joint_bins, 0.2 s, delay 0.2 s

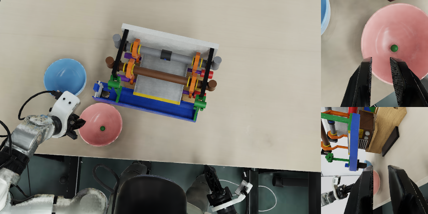R joints 55 -18 -14 -44 93 35 23, 142 -124 102, 87 47 -12, 0 -24 -97, 17. L joints -76 114 -79 -18 -90 45 -23, 232 246 100, 38 -32 -87, -43 -89 14, 21. Camera 77 -5 940, 26 3 -97, 13 -99 0

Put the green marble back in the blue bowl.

128 128 128 128 128 128 128 54 134 122 122 113 128 118 148 67
